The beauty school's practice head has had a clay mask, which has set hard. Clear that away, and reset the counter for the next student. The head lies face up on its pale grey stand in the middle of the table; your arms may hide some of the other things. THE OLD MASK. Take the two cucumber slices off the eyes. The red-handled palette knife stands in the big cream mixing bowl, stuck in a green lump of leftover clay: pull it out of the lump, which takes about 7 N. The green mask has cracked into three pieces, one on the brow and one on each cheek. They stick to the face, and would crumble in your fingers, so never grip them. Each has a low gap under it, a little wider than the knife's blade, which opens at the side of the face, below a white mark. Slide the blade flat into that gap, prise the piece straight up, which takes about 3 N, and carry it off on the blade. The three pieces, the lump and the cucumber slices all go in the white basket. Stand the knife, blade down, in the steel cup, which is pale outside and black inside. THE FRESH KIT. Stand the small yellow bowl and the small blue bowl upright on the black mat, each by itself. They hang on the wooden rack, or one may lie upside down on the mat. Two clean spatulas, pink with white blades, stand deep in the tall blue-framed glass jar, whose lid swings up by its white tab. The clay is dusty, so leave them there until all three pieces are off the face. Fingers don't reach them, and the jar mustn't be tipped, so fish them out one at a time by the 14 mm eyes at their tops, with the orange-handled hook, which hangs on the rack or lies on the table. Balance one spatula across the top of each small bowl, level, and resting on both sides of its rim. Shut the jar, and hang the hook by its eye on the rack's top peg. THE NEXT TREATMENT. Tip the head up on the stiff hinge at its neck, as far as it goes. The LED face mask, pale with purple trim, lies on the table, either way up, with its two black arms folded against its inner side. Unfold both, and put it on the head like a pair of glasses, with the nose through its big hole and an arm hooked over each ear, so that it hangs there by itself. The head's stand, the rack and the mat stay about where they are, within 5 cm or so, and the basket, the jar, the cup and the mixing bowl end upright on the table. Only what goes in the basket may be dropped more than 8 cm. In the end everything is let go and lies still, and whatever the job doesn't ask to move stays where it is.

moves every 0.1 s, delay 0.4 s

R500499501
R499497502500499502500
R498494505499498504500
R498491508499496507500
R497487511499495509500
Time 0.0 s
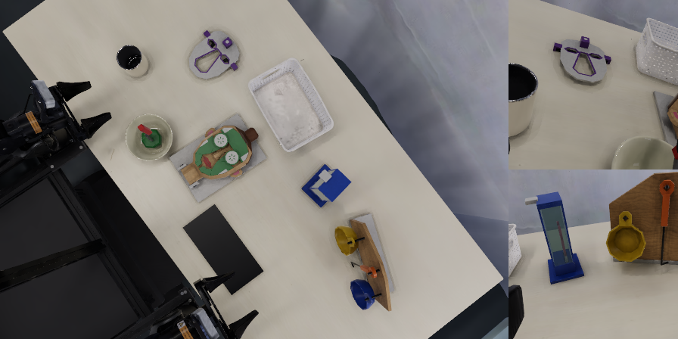C587 R500746186583524550549512414100 L411752305580535548558470424100

R498484514498494511500
R498482517498493513500
R499481521497493515500
R500481525497493517500
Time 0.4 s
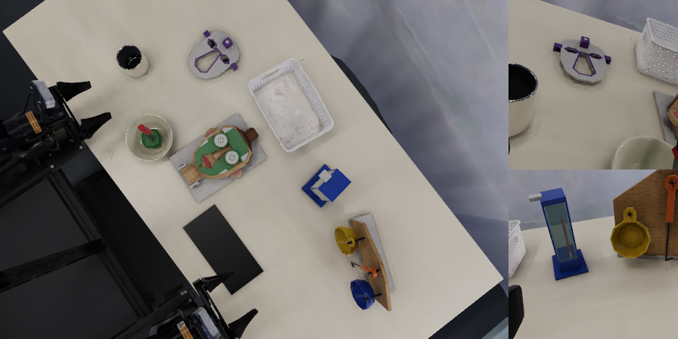C587 R500744188580530552551513415100 L411752305580535548558470424100

R502482529496493518500
R504484534494493518500
R505486537492494518500
R507489540490495518500
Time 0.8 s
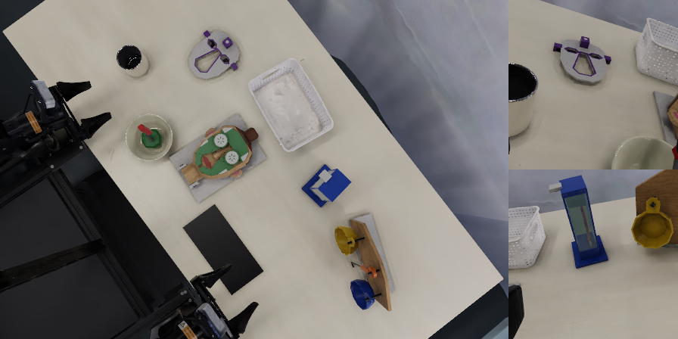C587 R500738194570543557555518419100 L411752305580535548558470424100

R507493544489495517500
R506499548488496517500
R505504551486496516500
R503510553485497515500
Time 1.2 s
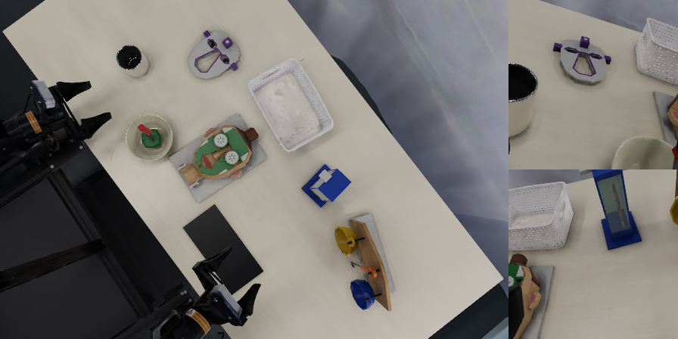C587 R500734205555559559557525422100 L411752305580535548558470424100

R500515555485498513500
R497522555484498511500
R494525554484499509500
R491529551484500508500
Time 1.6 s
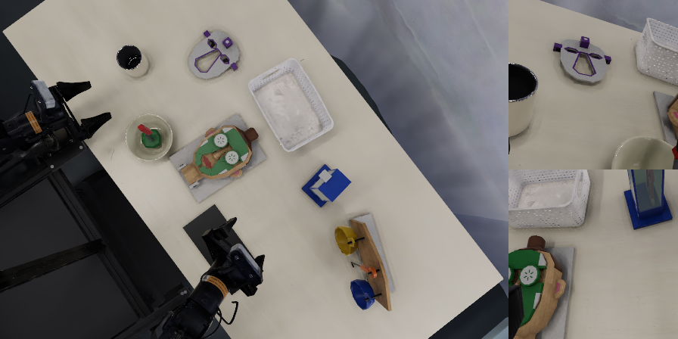C587 R503734224536578551556525421100 L411752305580535548558470424100

R488532547484500506500
R486534543485500505500
R485535538486500503500
R485534533487501502500
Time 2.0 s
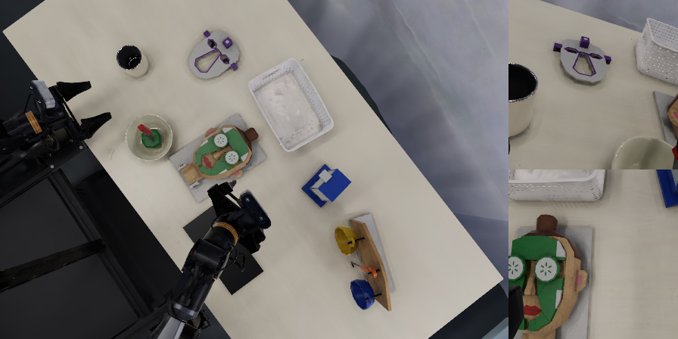C587 R500741243524590537556518419100 L411752305580535548558470424100

R486531527488501501500
R487528522490501500500
R489524516492501500500
R492518512493501499500
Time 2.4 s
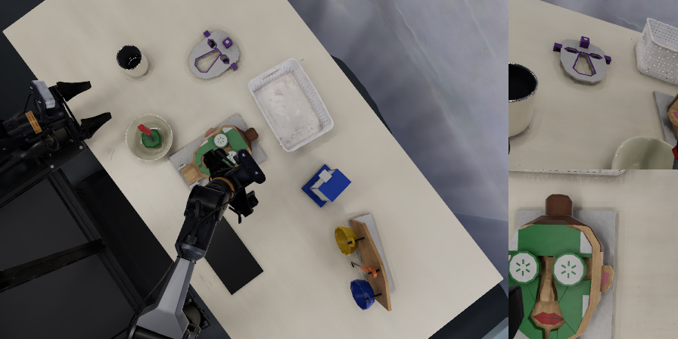C587 R495753257519596522556508417100 L411752305580535548558470424100

R496511507495501499500
R499505502497501499500
R501502499
R502500499
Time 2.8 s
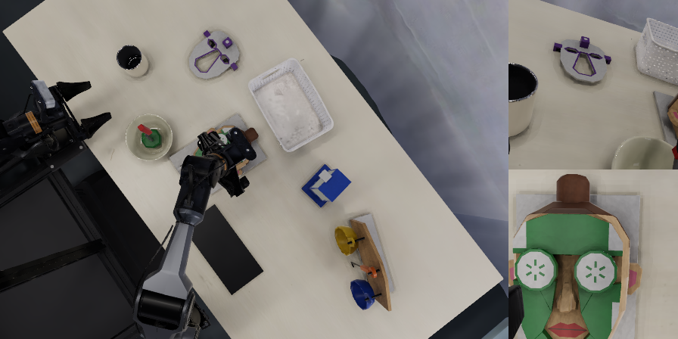C587 R490761264518597514555501417100 L411752305580535548558470424100

R502500499
R502500499
R502501499
hold
